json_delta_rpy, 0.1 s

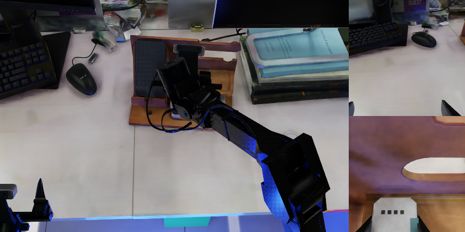R 534 -67 92, 80 -8 -59, -10 -99 0, 43. L 239 305 123, 97 1 -25, -1 -100 -5, 88. Camera -14 -13 854, 49 -2 -87, -3 -100 1

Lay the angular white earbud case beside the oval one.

{"right": {"grip": 0.28}}
